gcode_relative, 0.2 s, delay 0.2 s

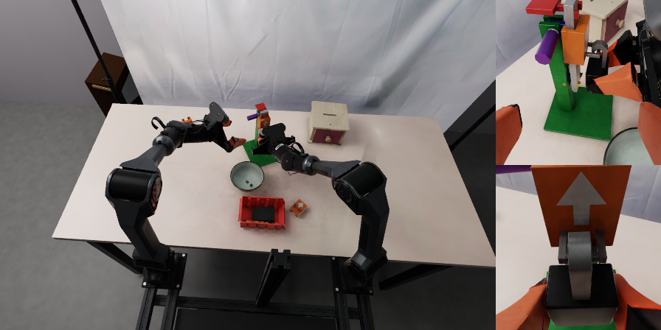R 452 -20 135, 80 34 -50, 39 -92 0, 44. L 412 94 215, 47 -73 -50, -84 -54 1, 90. Camera -193 48 943, 54 0 -84, 2 -100 2

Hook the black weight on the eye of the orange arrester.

T1 G91 G1 X-0.5 Y0.3 Z-2.7 A0.4 B0.2 C-0.4 S0.0
T2 G91 G1 X0.0 Y0.0 Z0.0 A0.0 B0.0 C0.0 S90.0
